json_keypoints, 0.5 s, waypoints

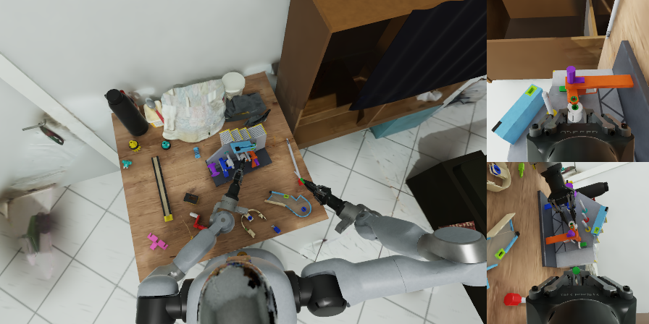R 381 -295 174, 72 65 -26, 34 0 94, 12. L 522 -47 117, 92 -38 1, 1 1 -100, 25. Camera 78 -21 1264, 36 -2 -93, -8 -100 -1
{"right": {"points": [294.8, -372.2, 204.9, 375.6, -294.8, 158.8, 386.3, -294.7, 188.6]}, "left": {"points": [410.7, -1.0, 115.8, 521.9, -46.7, 94.3, 521.3, -47.2, 139.6]}}

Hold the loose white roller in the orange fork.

{"right": {"points": [294.6, -372.2, 204.8, 377.3, -294.7, 164.1, 384.1, -294.7, 182.9]}, "left": {"points": [418.9, -5.0, 117.0, 527.3, -56.6, 108.1, 527.0, -56.8, 128.1]}}
